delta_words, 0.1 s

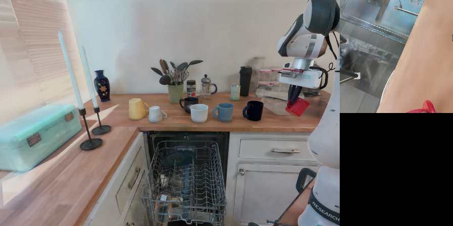R 609 353 901, -19 98 -11, -27 6 96, 5. Camera 473, -3 39 92, 100 6 0

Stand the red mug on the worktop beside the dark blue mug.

R left 44 down 11 near 13 tipaway 7 ccw 1 tipright 13 close 5
